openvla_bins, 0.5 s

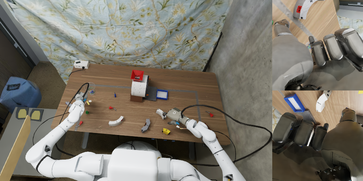R 238 220 1255, -8 38 92, 46 83 -30, 48, tips -42 -144 235, -37 -204 236, -9 -152 134, 12 -153 130, 32 -157 124. L -453 107 1360, -53 45 72, -9 -88 47, 62, tips -60 135 229, -61 210 230, -23 155 128, -2 156 126, 18 164 119. Camera 1329, 1 -54 -84

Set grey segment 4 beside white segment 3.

160 116 117 135 141 155 137 128 128 128 128 128 128 128 128 128 128 128 128 128 128 128 103 132 143 112 110 148 124 130 132 128 130 122 128 128 128 128 128 128 128 128 128 128
